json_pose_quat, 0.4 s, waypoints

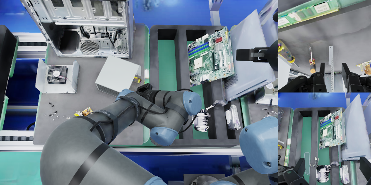R 373 -288 435, 48 1 -88, 0 -100 -2, 88. L 379 59 59, 28 67 -68, -92 39 0, 30. Camera 73 22 985, 34 0 -94, 0 -100 0
{"right": {"position": [0.373, -0.288, 0.435], "rotation": [0.008, -0.969, 0.002, -0.246], "gripper": 0.088}, "left": {"position": [0.379, 0.059, 0.059], "rotation": [0.332, -0.508, 0.763, 0.220], "gripper": 0.030}}

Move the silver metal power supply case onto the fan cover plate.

{"left": {"position": [0.387, 0.080, 0.038], "rotation": [0.332, -0.508, 0.763, 0.221]}}
